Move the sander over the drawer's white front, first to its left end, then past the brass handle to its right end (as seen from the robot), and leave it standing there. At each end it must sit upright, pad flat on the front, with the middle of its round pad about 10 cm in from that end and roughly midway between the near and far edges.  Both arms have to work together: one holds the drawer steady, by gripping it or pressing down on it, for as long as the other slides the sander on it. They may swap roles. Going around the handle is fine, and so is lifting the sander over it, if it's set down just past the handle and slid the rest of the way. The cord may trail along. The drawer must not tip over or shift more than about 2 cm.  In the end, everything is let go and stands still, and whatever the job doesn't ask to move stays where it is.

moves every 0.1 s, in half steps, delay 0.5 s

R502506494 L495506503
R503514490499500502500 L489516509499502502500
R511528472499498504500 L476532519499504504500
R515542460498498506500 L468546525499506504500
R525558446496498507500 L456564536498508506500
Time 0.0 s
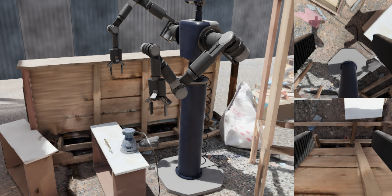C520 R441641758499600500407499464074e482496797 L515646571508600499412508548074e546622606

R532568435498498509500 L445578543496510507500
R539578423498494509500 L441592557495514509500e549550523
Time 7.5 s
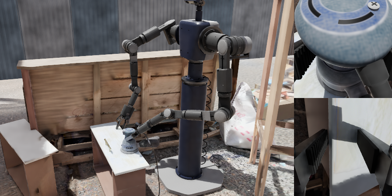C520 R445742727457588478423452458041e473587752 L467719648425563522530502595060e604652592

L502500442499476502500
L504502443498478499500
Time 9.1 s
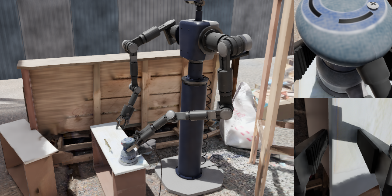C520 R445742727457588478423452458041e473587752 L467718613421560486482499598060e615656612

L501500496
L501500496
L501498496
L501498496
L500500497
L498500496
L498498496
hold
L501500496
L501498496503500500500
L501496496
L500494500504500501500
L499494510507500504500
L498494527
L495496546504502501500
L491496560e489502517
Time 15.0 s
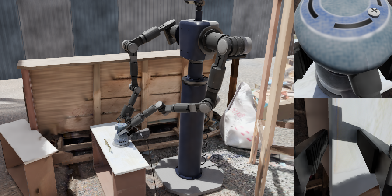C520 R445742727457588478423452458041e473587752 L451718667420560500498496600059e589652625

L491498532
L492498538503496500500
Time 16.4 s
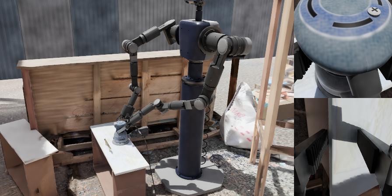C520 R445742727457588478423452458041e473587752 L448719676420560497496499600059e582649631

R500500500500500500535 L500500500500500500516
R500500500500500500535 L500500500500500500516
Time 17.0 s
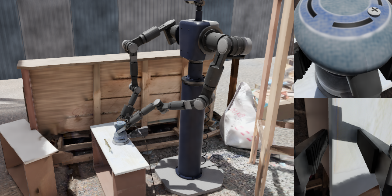C520 R445742727457588478423452458045e473587752 L448719676420560497496499600060e581649631

hold
L503498500
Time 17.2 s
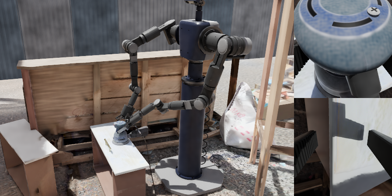C520 R445743727457588478423452458070e473587752 L448719676420560498496499600071e581649631

hold
R502490501 L510490501
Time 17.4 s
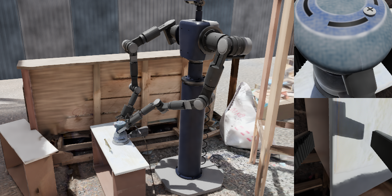C520 R445743727457588478423452458073e473587752 L448719676420560498496499600072e581649631

R506478502 L520482501
R513456503 L533468502
R519438506 L541458501
R522422495493508496500e477432515 L547444501
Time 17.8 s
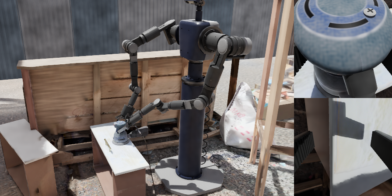C520 R445743727457588478423452458073e473587752 L448718676420560498496499600072e581649631

R520410483485516495500e472426526 L549438498500502500500
R513412466478526492500 L552444479491506498500
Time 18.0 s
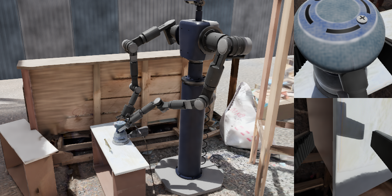C520 R447742728458588479422453458073e472585752 L449716677420560498496499600072e583650631

R510416451472534489500 L554454459483510496500e549514479
R504418443465540489500 L557474433472518492500e551514462
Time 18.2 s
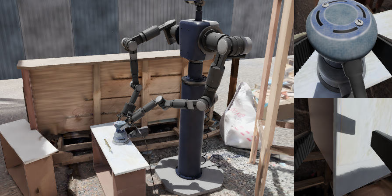C520 R449737728458588478422453458073e471581752 L453713677420560497496499600072e587651630

R506422437462542486500 L565492411465522489500
R506432437465544486500 L567502394461524487500
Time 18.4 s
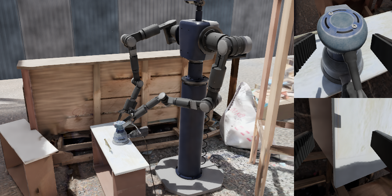C520 R451728727458588477420452463073e469574753 L458706677420560497497500600072e591653629

R508438436464544487500 L568506387456526486500e551504428
R512454434462542486500 L567510384454526487500e559502437
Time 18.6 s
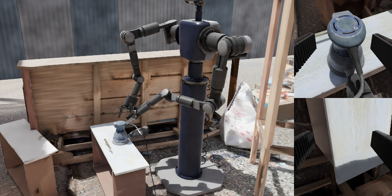C520 R453719723459587473415453476073e466567756 L463700674421561497500505600072e596654626

R512470437463542484500 L568514387456524486500
R514480438463544484500 L564528397454526487500
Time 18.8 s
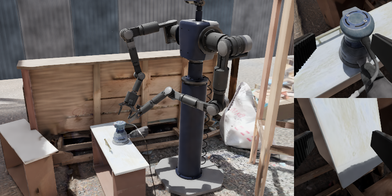C520 R454711716458585468411455496073e464563761 L470698666423563496508517598072e601656622

R515486436463542484500 L559538403454528487500e552490439
R513490445468536488500 L556558413452528485500e557492461
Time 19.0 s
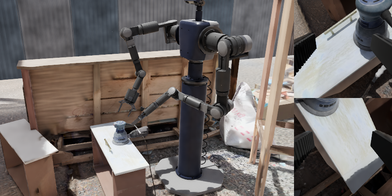C520 R455703709456582463410460517073e462562765 L477699655426566493520532593072e605656613

R512492452472532489500 L556574422452526485500
R512496468482522490500 L546570437456526486500
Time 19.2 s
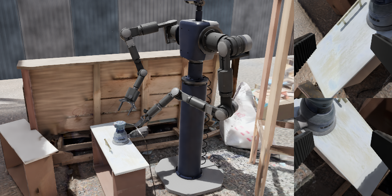C520 R455699702454579459413469537073e461564768 L484699643428568488530546584072e610656606

R510498479490512494500e506512490 L537560445464522487500e538494490
R503500490494506498500 L525542461475514492500e543502518
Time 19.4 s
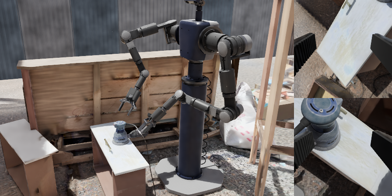C520 R457696695452575456419480555073e460569770 L490702632430569484541558570072e614655597

L522530474487506494500
L511514491493504496500
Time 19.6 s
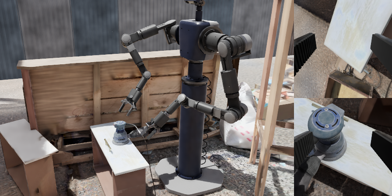C520 R457695690448572454427490568073e461575770 L496708623431569478550567554072e619654593

Le508502512
Le508502512
